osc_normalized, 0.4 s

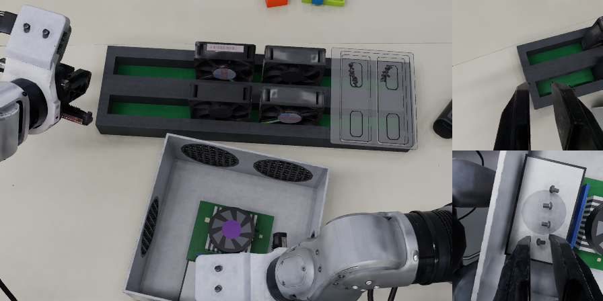R 159 21 56, -3 42 -91, 100 5 -1, 16. L 385 219 154, 69 -23 -69, -31 -95 1, 17. Camera 89 35 721, 34 1 -94, 4 -100 0

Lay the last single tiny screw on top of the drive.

[0.030, -0.043, 0.162, -0.001, 0.002, 0.004, 0.61, 0.000, 0.000, 0.000, 0.000, 0.000, 0.000, 0.57]
